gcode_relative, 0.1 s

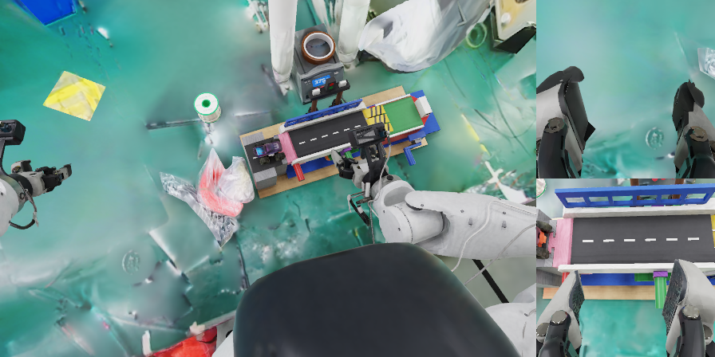R 395 -216 220, 81 14 -57, 8 -99 -13, 68. L 488 421 283, 49 -9 -87, -17 -99 1, 66. Camera 193 25 1044, 21 -5 -98, -25 -97 0

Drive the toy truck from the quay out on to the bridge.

T1 G91 G1 X4.6 Y17.3 Z4.9 A0.2 B1.9 C0.8 S81.5
T2 G91 G1 X0.0 Y0.0 Z0.0 A0.0 B0.0 C0.0 S65.9
